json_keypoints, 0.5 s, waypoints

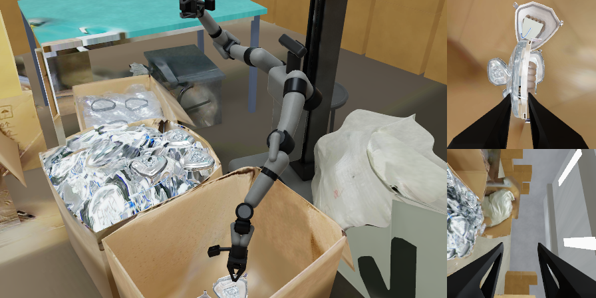R 399 -183 996, 50 87 -1, 0 1 100, 52. L 445 531 237, 22 26 -94, -43 -84 -33, 25. Camera 838 1499 1514, -28 -78 -56, -94 34 0
{"right": {"points": [339.1, -287.0, 996.7, 399.0, -183.3, 959.6, 399.0, -182.8, 1032.1]}, "left": {"points": [418.4, 500.2, 349.4, 435.4, 512.6, 229.2, 454.6, 550.1, 244.0]}}

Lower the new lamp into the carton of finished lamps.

{"right": {"points": [339.0, -286.7, 996.9, 398.9, -183.1, 958.8, 399.1, -182.5, 1033.2]}, "left": {"points": [415.6, 497.7, 345.0, 428.2, 503.5, 222.1, 454.3, 553.6, 241.6]}}
